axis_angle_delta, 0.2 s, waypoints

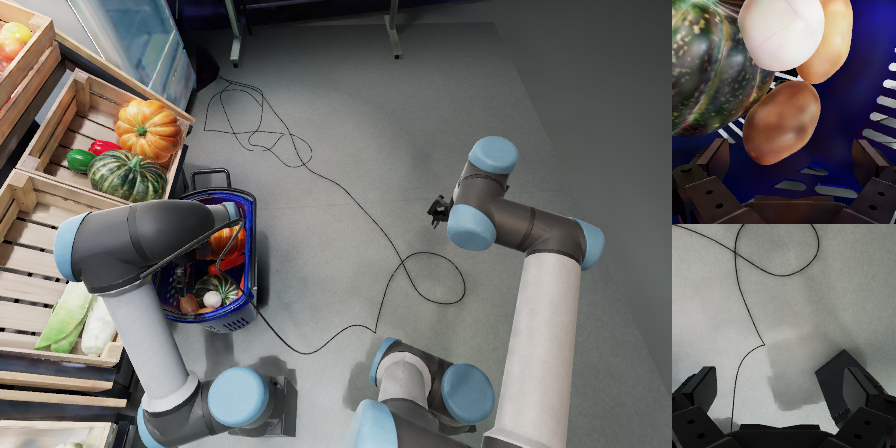R 333 -249 630, 3 -2 -100, -66 -75 -1, 85. L 354 544 254, -69 7 -72, -72 -13 68, 83. Camera -96 24 1362, 54 1 -84, -1 -100 -2

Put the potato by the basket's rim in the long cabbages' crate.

right position: 0.0 0.0 0.0
left position: -0.2 0.0 -0.2; rotation: -0.17 0.87 0.47 0.3; gripper: 8.3
